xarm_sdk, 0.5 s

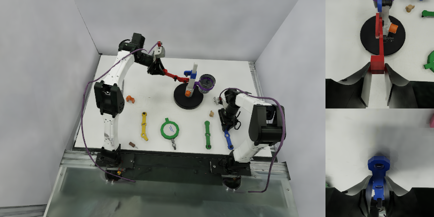R 218 -304 20, -11 -2 -99, 15 -99 1, 20. L 438 74 233, 2 -90 -43, -100 -2 -1, 20. Camera -159 42 930, 47 3 -88, 6 -100 0
right.set_servo_cartesian([217.8, -303.8, 20.4, 179.7, 6.2, 8.6])
right.set_gripper_position(177)
left.set_servo_cartesian([438.5, 73.9, 233.4, -179.2, -64.7, -89.5])
left.set_gripper_position(179)

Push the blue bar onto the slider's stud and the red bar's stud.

right.set_servo_cartesian([228.0, -274.4, 90.8, 184.7, -4.7, 2.7])
right.set_gripper_position(0)
left.set_servo_cartesian([437.2, 71.8, 232.5, -180.1, -64.6, -88.8])
left.set_gripper_position(0)
